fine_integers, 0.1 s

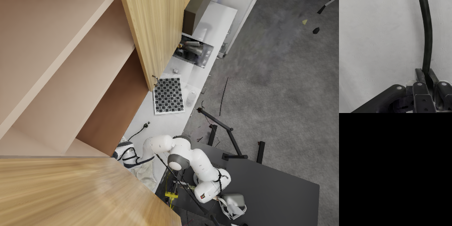R 746 4 58, 26 -15 -95, -81 51 -30, 9. Camera 317 -65 1337, 10 -28 -96, -94 -35 0
74638,404,5823,-14285,25956,-3890,867

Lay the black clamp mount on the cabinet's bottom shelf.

73246,-72,6755,-14408,26071,-3863,0
